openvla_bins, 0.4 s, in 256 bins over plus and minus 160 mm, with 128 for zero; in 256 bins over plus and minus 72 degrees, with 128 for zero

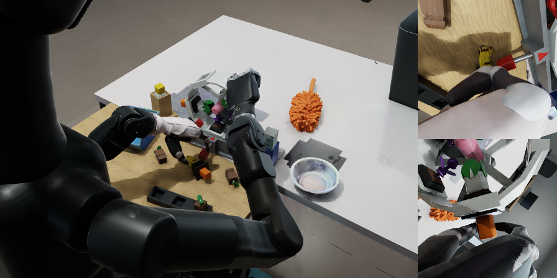R 95 -137 1080, 23 -21 95, -40 -91 -10, 19, tips -14 91 166, -12 129 173, -20 99 121, -39 101 117, -57 106 111. L -33 46 1117, 34 83 45, 82 -49 28, 56, tips 7 90 166, 6 163 176, 24 114 117, 31 107 108, 55 106 110. Camera 834, -2 -76 -65

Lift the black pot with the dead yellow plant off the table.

143 148 135 144 111 147 0 128 128 128 128 128 128 128 128 128 128 128 128 128 128 128 128 128 128 128 128 128 189 128 128 128 128 128 128 128 128 128 128 128 128 128 128 128
